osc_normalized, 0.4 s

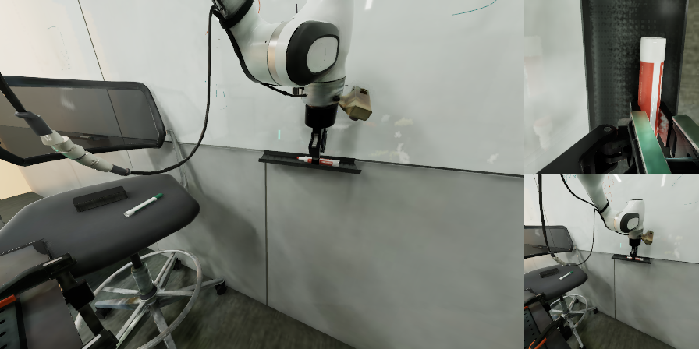R 732 -163 152, 31 9 -95, -93 -18 -32, 18. Camera 249 -316 302, 75 55 -38, 59 -81 -2

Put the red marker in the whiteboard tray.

[-0.008, 0.000, -0.056, 0.000, 0.001, -0.005, 1.00]
